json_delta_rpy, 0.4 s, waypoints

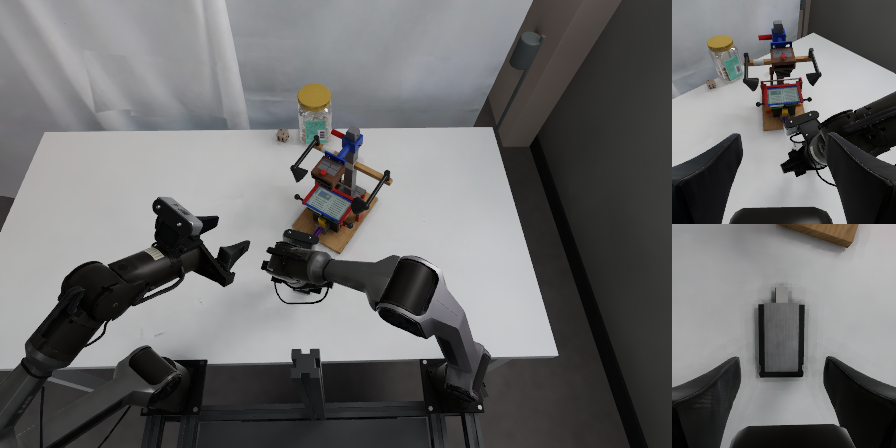R 229 31 48, 24 -7 -97, -28 -96 -1, 65. L 191 141 336, 66 -54 -53, -63 -77 0, 69. Camera -142 -38 951, 50 -1 -87, -1 -100 1

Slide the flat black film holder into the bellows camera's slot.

{"right": {"position": {"x": 6.4, "y": -3.1, "z": -33.1}, "rotation": {"roll": 0.4, "pitch": 0.0, "yaw": 0.0}, "grip": 0.67}, "left": {"position": {"x": -0.2, "y": -0.2, "z": 0.0}, "rotation": {"roll": 0.0, "pitch": 0.0, "yaw": -0.1}}}
